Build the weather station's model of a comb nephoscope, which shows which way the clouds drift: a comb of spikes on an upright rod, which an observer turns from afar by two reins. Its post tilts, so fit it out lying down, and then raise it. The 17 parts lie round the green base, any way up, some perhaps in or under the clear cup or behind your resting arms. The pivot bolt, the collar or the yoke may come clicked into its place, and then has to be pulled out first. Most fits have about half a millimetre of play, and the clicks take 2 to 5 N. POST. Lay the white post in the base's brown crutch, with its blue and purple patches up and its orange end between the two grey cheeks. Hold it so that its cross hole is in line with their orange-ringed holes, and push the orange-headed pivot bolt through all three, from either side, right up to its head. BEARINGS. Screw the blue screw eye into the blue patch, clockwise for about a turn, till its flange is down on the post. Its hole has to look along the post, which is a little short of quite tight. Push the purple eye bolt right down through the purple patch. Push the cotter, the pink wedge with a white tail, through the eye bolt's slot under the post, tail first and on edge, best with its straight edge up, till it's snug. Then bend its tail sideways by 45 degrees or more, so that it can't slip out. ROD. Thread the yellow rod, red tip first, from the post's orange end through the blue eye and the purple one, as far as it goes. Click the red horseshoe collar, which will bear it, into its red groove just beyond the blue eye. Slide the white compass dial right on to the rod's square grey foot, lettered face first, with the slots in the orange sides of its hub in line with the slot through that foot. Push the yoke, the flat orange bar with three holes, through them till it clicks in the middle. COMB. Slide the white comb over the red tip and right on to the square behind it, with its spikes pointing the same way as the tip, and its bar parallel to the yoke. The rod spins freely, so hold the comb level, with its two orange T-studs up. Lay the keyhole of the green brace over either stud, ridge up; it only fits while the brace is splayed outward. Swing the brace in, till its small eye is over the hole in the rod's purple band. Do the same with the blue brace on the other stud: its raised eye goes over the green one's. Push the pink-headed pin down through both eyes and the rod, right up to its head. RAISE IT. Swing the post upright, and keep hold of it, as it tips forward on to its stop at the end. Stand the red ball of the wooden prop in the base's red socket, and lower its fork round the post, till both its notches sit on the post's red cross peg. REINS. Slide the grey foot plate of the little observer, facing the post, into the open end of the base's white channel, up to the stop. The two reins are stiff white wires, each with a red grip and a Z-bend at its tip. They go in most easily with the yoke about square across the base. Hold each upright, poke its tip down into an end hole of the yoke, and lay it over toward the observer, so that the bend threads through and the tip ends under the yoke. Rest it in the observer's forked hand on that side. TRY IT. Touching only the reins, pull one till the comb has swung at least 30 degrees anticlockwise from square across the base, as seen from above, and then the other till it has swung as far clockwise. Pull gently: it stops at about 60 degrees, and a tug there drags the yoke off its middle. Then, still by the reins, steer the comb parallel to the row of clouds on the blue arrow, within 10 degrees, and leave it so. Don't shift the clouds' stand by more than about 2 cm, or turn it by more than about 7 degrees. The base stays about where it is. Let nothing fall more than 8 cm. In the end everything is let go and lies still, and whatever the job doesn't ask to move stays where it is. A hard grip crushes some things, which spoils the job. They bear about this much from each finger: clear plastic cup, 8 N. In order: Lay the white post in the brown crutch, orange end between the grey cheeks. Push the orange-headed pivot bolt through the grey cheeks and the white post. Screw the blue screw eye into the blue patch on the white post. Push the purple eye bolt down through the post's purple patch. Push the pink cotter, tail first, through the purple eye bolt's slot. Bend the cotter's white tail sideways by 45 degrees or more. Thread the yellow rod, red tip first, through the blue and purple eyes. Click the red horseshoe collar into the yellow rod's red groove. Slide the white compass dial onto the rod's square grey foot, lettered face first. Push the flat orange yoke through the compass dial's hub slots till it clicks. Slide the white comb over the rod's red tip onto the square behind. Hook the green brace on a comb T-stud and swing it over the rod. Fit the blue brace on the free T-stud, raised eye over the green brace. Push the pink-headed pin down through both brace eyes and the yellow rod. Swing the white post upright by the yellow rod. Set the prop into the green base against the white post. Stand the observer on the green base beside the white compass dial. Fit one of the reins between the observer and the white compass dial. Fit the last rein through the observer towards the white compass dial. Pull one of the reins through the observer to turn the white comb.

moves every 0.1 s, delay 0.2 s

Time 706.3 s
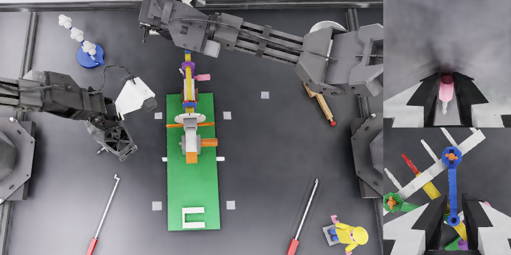C573 R497663350530588537582496443014 L449699300495600497566501425013

L497487499
L499479500
L501474500
L504473502
L506473502
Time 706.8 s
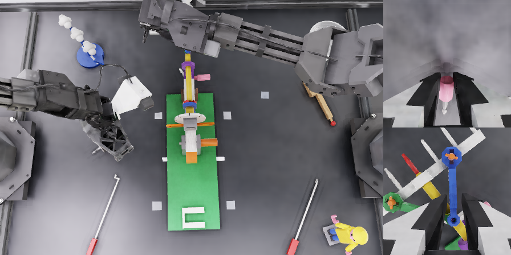C573 R497663350530588537582496443014 L446695299493600497566502425013

L507481502
L507488502
L507493502
L508493502
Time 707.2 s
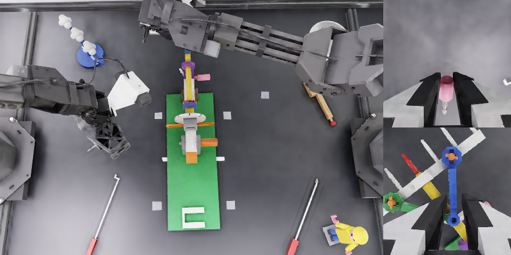C573 R497663350530588537582496443014 L446690299492600496566502425013

L507493502
L507494502
L506495501
L503497501
L501498501
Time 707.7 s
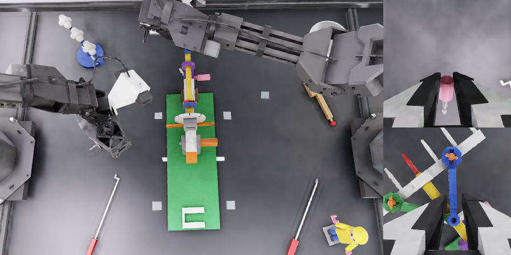C573 R497663350530588537582496443014 L447689299494600497566502425013

hold
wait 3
R501499492497505505500
R502499484495509510500
R503496478493512514500 L508500513504499495490
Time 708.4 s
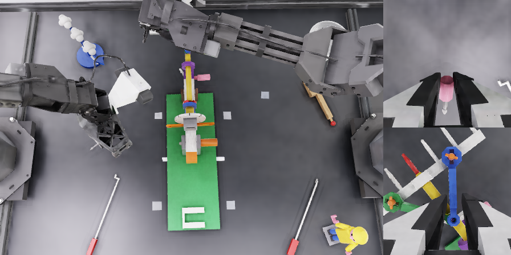C573 R497664350530588537582496443014 L448688299495600497566501425013

R503490476493513517500 L516501527509498490490
R503490477493513516500 L522499536511498487490
R503491479493512515500 L523498539512498486490
R503492484495509512500 L518498532510499489490
